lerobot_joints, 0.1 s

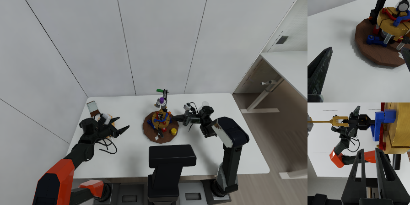R joints 13 115 -40 -77 72 90, 335 -95 148, 9 100 0, 0 0 -100, 14. L joints -6 75 -38 -15 -39 8, 298 199 185, 64 -70 -31, -70 -70 15, 88. Camera -75 21 831, 62 0 -79, -3 -100 -2
{"right_j1.pos": 12.8, "right_j2.pos": 114.7, "right_j3.pos": -39.7, "right_j4.pos": -77.5, "right_j5.pos": 72.3, "right_j6.pos": 90.5, "right_grip.pos": 15, "left_j1.pos": -5.8, "left_j2.pos": 75.3, "left_j3.pos": -37.6, "left_j4.pos": -15.2, "left_j5.pos": -38.8, "left_j6.pos": 7.5, "left_grip.pos": 96}

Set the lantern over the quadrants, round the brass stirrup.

{"right_j1.pos": 12.8, "right_j2.pos": 114.7, "right_j3.pos": -39.7, "right_j4.pos": -77.5, "right_j5.pos": 72.3, "right_j6.pos": 90.5, "right_grip.pos": 16, "left_j1.pos": -2.0, "left_j2.pos": 76.9, "left_j3.pos": -40.2, "left_j4.pos": -10.5, "left_j5.pos": -34.3, "left_j6.pos": 5.4, "left_grip.pos": 95}
